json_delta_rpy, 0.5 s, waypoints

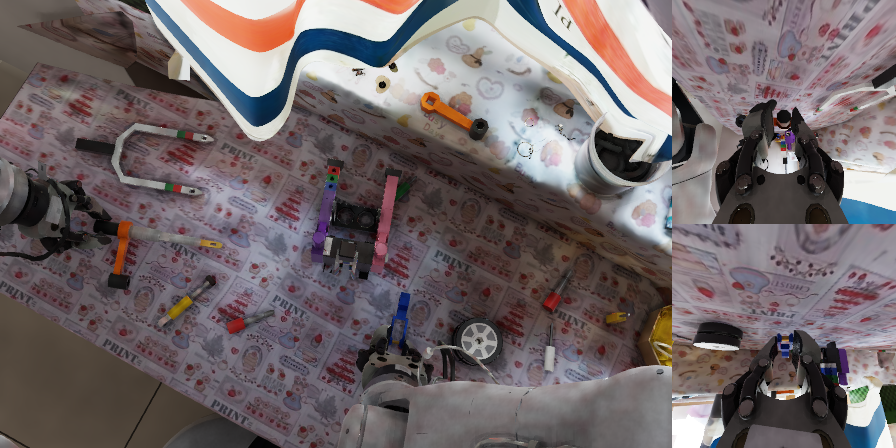R 297 12 31, 47 14 -87, -28 96 0, 20. L 253 446 42, 16 -43 -89, 95 31 2, 19. Camera 202 52 1030, 20 11 -97, 46 -89 0

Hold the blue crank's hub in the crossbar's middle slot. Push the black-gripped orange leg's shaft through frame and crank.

{"right": {"position": {"x": -13.8, "y": 60.6, "z": -5.7}, "rotation": {"roll": 1.1, "pitch": -2.4, "yaw": 1.5}, "grip": 0.00}, "left": {"position": {"x": 26.9, "y": -46.7, "z": -3.4}, "rotation": {"roll": -2.1, "pitch": -0.8, "yaw": -1.4}, "grip": 0.00}}
